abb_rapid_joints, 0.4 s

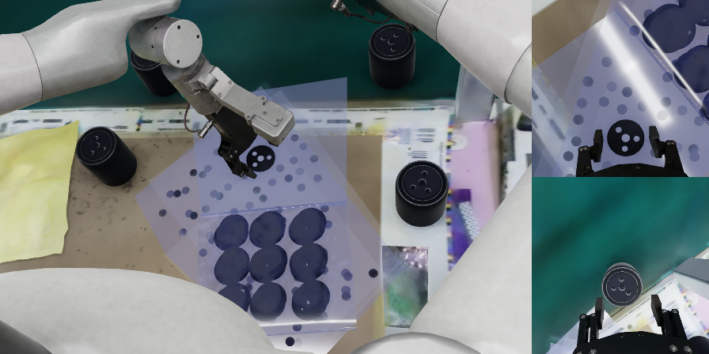R joints 77 31 -85 -74 148 11 -80, 563 -192 154, 30 -18 -94, -53 -85 -1, 56. L joints -78 14 113 -64 -29 7 -55, 411 7 20, -17 -31 -94, -88 48 0, 56. Camera 12 -212 856, 39 22 -90, 10 -98 -19
T_ROB_R: MoveAbsJ [77.2,31.3,-85.4,-73.9,148.4,10.7,-79.6], vmax, fine, tool0;
T_ROB_R: g_MoveTo 56.1;
T_ROB_L: MoveAbsJ [-77.7,13.5,113.3,-63.9,-29.3,7.5,-55.0], vmax, fine, tool0;
T_ROB_L: g_MoveTo 56.4;

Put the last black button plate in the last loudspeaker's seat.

T_ROB_R: g_MoveTo 56.9;
T_ROB_L: MoveAbsJ [-77.2,13.1,113.7,-63.2,-28.6,7.1,-54.7], vmax, fine, tool0;
T_ROB_L: g_MoveTo 39.0;
